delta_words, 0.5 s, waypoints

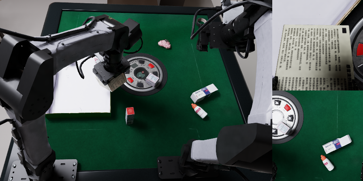R 258 405 411, -1 89 46, 100 0 3, 94. L -46 594 418, -9 99 15, 74 -3 67, 64. Camera 704, 6 85 52, 100 -7 0

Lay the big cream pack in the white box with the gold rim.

R right 0 L left 86 down 9 away 34 tipaway 24 ccw 6 tipleft 16 close 2
